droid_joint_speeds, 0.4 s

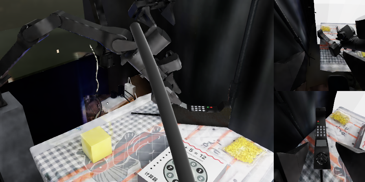R joints 38 139 121 -26 0 -1, 502 151 96, 56 45 -69, 64 -77 1, 61. L joints 0 70 74 -45 1 -1, 352 243 271, 75 -2 -66, -1 -100 1, 86. Camera 874 -377 491, -62 59 -51, 69 72 0

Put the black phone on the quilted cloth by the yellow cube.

[0.00, 0.18, -0.07, 0.22, -0.01, 0.02, 0.21, 0.00, 0.00, 0.00, 0.00, 0.00, 0.00, 0.00]
